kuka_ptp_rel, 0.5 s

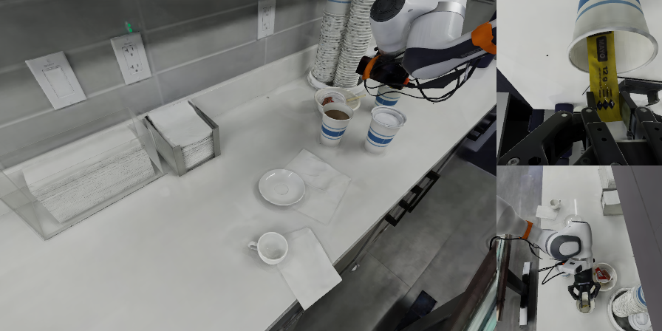R joints -18 14 6 -115 -64 123 115, 577 -294 162, 1 -75 -66, 100 5 -3, 29. Camera 271 598 574, 52 -44 -73, -64 -77 1

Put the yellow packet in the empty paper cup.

PTP_REL {A1 0.06, A2 1.80, A3 -0.19, A4 -0.33, A5 -1.83, A6 0.93, A7 2.70}
GRIP(0.2)
